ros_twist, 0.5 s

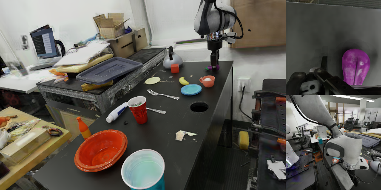R 410 -420 16, -1 0 -100, -6 100 0, 78. Camera 219 548 433, 54 -70 -47, -84 -50 -23

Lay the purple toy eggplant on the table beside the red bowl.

twist: {linear: {x: 0.000, y: -0.002, z: 0.000}, angular: {x: -0.01, y: 0.00, z: 0.00}}
gripper: {position: 0.024}
